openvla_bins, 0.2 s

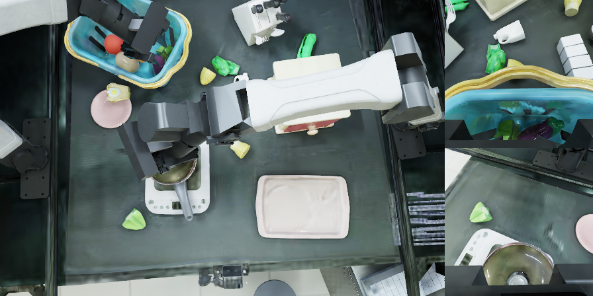R -111 16 617, -60 38 71, -42 -90 12, 22. L -156 -230 690, 60 28 75, -42 91 0, 44. Camera 721, -1 -13 -99

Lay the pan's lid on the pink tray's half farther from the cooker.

140 130 99 128 124 129 0 117 122 93 128 127 129 150
